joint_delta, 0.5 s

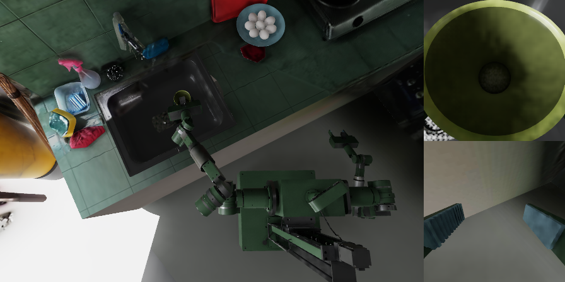R joints 83 -75 -80 -116 19 63 -2, 506 -408 -576, 75 0 -66, 0 -100 0, 86. L joints -98 80 131 -121 -17 -24 -136, 554 582 -97, 63 16 -76, 24 -97 0, 86. Torso joints 233. Base. Head 31 6. Camera 91 445 1131, 21 0 -98, -1 -100 0

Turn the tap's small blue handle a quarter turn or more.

L485515505500503478500500 B500500500
